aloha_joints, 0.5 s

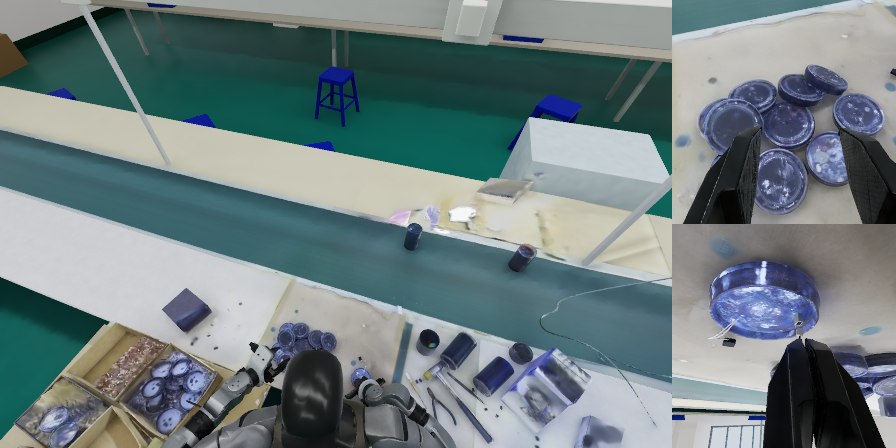R joints 4 -45 15 -58 -105 -71 40, 153 -91 38, 46 33 -82, -58 82 0, 0. L joints 45 75 25 -50 -61 14 -9, 204 134 135, 67 -57 -48, -65 -76 1, 43. Camera -103 -54 1101, 65 2 -76, 1 -100 -3
[0.778, 1.301, 0.439, -0.879, -1.063, 0.251, -0.162, 0.52, 0.072, -0.778, 0.255, -1.004, -1.826, -1.239, 0.692, 0.00]

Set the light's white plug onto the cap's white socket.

[0.778, 1.301, 0.439, -0.879, -1.063, 0.251, -0.162, 0.53, 0.060, -0.829, 0.322, -0.987, -1.850, -1.158, 0.692, 0.00]
